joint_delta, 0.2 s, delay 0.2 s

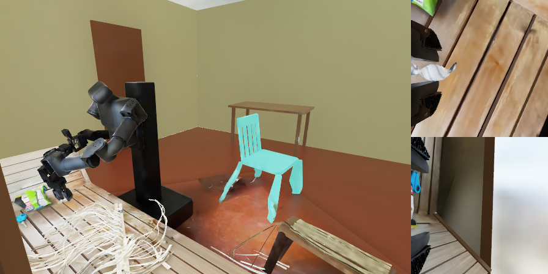R joints 44 -9 -6 -150 -10 24 3, 382 -230 265, 97 12 -23, 13 -99 1, 82. L joints -60 14 -84 -72 -19 -6 -79, 376 -40 56, -23 -11 -97, -44 90 0, 28. Camera 802 1329 790, -77 -57 -28, -59 81 0

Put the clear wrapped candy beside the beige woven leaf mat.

L545623523328490628503493
